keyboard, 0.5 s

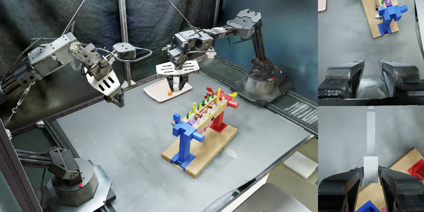R 65 566 861, -2 96 26, 99 -2 16, 20. L -116 451 621, 38 89 25, 54 1 -84, 23. Camera 755, 0 60 80, 100 0 0

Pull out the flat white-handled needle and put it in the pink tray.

R> a24 f18 w48 k1 e7 x20
